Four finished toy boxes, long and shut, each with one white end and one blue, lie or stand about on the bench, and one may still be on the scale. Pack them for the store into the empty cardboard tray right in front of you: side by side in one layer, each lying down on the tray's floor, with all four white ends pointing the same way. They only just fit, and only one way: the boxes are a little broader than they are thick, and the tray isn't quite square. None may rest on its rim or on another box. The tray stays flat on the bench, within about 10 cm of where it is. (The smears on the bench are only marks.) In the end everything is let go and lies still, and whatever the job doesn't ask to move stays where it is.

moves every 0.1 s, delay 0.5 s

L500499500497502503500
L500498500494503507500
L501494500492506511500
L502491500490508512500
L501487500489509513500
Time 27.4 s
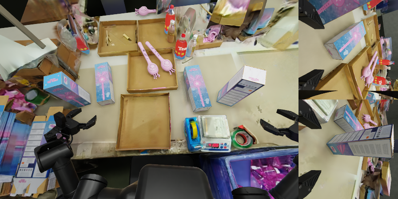C569 R645692300462557573589500546108e607674194 L395698309531560574591502460108e409679190

L501486500489510513500
L500485501490510513500
L499485501490510513500
L499486502490510513500
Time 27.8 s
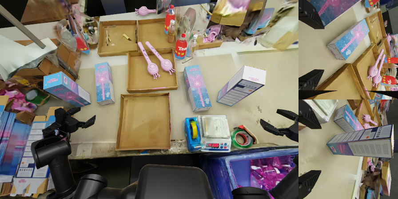C569 R645692300462557573589500546108e607674194 L394696309528570566589508454108e401674193

L498488502490509513500
L497490503489509513500
L497490504489510513500
L496490505489509512500
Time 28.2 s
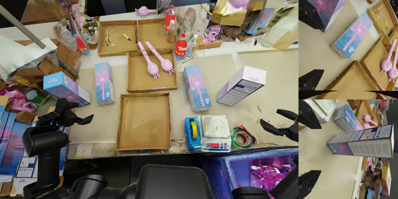C569 R645692300462557573589500546108e607674194 L394688309520585549577517439108e384658202

L496490507490509512500
L495492508490509513500
L494493509489508514500
L492494511490506515500
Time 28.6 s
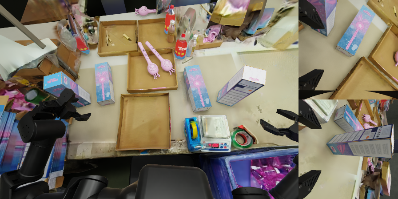C569 R645692300462557573589500546108e607674194 L393683311509594533564520426108e375640213

L490495513490505516500
L491499513489504516500
L491500515490503516500
L492502517490501516500
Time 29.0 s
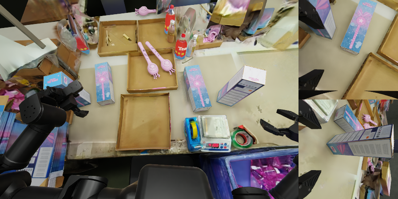C569 R645692300462557573589500546108e607674194 L392680314495598518550518416108e373619226

L492503518490501516500
L491505519490501516500
L490506520490501516500
L490507521490500517500
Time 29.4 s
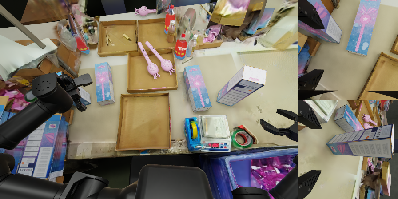C569 R645692300462557573589500546108e607674194 L388678320473596506541517410108e381598243

L489508522490500517500
L488510522490501517500
L487510520491501515500
L491507512495500510500
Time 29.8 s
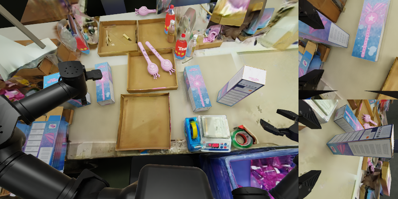C569 R645692300462557573589500546108e607674194 L386678327454589495536514408108e394592259

L491505510495500509500
L492505510494501509500
L493507509495501509500
L493505506496500507500
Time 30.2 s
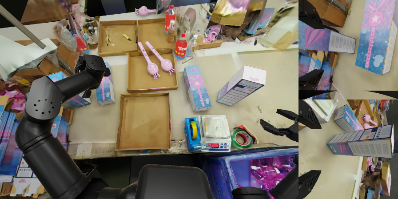C569 R645692300462557573589500546108e607674194 L382681338432572484532508405108e413597276

L494504504496501506500
L493503502496501506500
L494503501496501505500
L494503502496501505500
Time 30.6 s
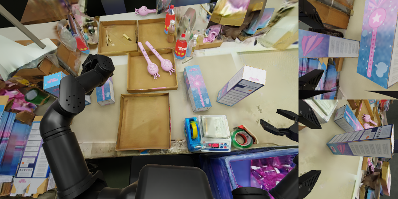C569 R645692300462557573589500546108e607674194 L379683342424562480530506405108e423606282

L495503502497501505500
L495503501497501505500
L496502500497501503500
L498501500
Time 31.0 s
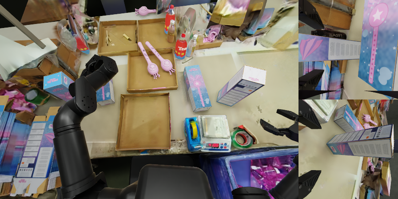C569 R645692300462557573589500546108e607674194 L377685343419555478528502404108e427613284

hold
hold
hold
hold
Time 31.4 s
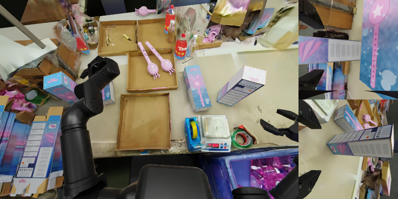C569 R645692300462557573589500546108e607674194 L375686344416549477527500404108e430617285

R500500500500498498500 L493503497
R500500500500496495500 L486507494500499501500
R499501499500495492500 L481510492
R498501499501493491500 L480511492
R497500499501492490500e509490489 L482510493
R497501498500492490500e510489488 L485509495
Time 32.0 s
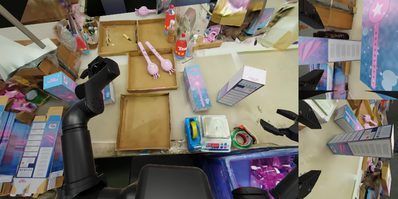C569 R645692300462557573588499547108e607673193 L374686344416549477526500403108e429618285

R496502497500492490500 L488508496
R496501498500493490500 L490506497
R496501498500493490500 L495503498500500499460
R496499499501492490500 L498501499500500499460
